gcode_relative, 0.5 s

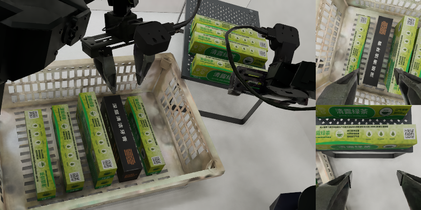R 272 -217 189, 51 -15 -84, -25 -97 2, 69. L 301 44 181, -39 -17 -90, -37 93 -1, 52. Camera -118 201 713, 54 -31 -78, -18 -95 26

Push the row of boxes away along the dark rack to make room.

T1 G91 G1 X14.4 Y6.6 Z-20.1 A0.3 B1.6 C-0.5 S69.0
T2 G91 G1 X-8.5 Y28.9 Z-14.7 A-0.3 B-0.1 C-7.4 S50.3
